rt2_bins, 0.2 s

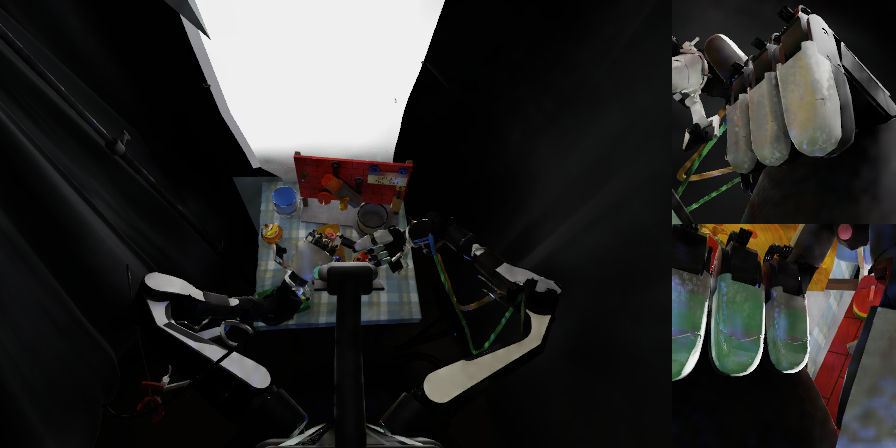R 380 -38 162, 17 96 21, -12 -19 98, 19, tips 50 100 68, 59 63 77, 27 85 -5, 45 78 -12, 57 81 -32. L 376 27 195, 41 -74 -53, 37 -39 84, 41, tips 36 -107 74, 40 -43 81, 18 -76 6, 34 -76 -8, 48 -75 -21. Camera -30 3 1076, 47 2 -88, 1 -100 -1

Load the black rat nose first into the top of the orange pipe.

0 127 127 127 132 133 122 255 128 128 128 128 128 128 128 128 128 128 128 128 128 128 128 128 128 128 128 128 128 128 128 128 128 128 128 128 128 128 128 128 128 128 128 128 128
